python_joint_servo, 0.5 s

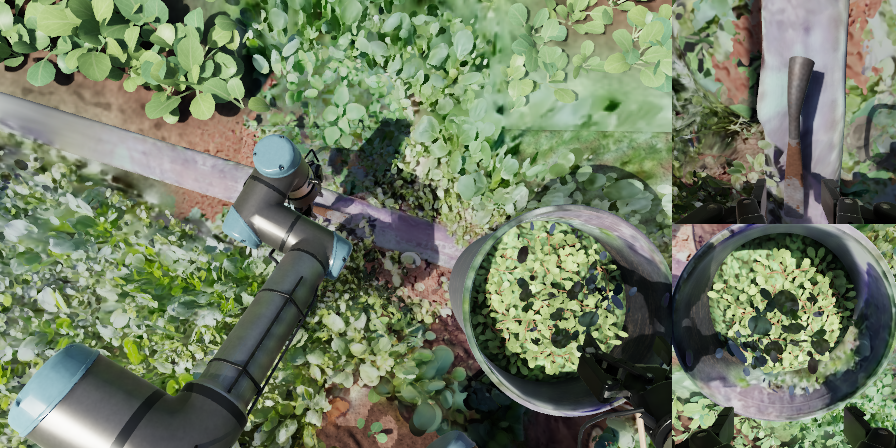R joints 45 -126 110 -96 -70 -41, 378 -368 527, 49 -1 -87, 1 100 -1, 88. L joints 63 -53 92 -126 -101 79, 609 84 93, -14 -15 -98, 96 -27 -9, 47. Camera 461 -5 1225, 9 3 -100, 3 -100 -3
right.servo_j([0.782, -2.204, 1.919, -1.672, -1.222, -0.711])
right.gripper.move(0.088)
left.servo_j([1.098, -0.925, 1.612, -2.198, -1.766, 1.371])
left.gripper.move(0.047)

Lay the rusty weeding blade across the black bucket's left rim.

left.servo_j([1.078, -0.904, 1.639, -2.234, -1.621, 1.349])
left.gripper.move(0.033)
